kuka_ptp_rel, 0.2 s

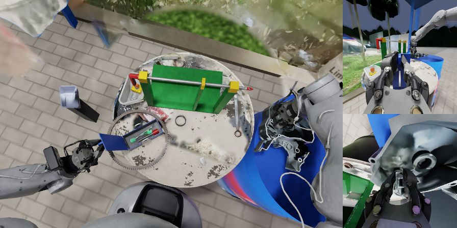R joints 24 -74 -84 -45 98 28 59, 534 -340 58, -5 9 -100, -65 -76 -3, 18. L joints 70 -15 -6 -105 45 9 88, 250 233 182, 61 -62 49, -71 -70 0, 6. Camera 233 -4 805, 27 8 -96, 28 -96 0

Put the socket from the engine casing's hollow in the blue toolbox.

R: PTP_REL {A1 0.17, A2 -0.08, A3 0.00, A4 -0.20, A5 -0.02, A6 0.01, A7 -0.20}
R: GRIP(0.0)
L: GRIP(0.0)
